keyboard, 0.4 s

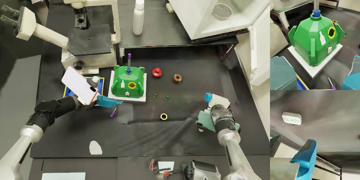R 421 764 352, 33 77 55, -90 9 42, 58. L -72 712 371, 65 46 60, 67 1 -74, 25. Camera 846, 4 89 46, 100 -5 0

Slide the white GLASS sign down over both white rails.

R> d12 f14 s8 i1 e4 j2
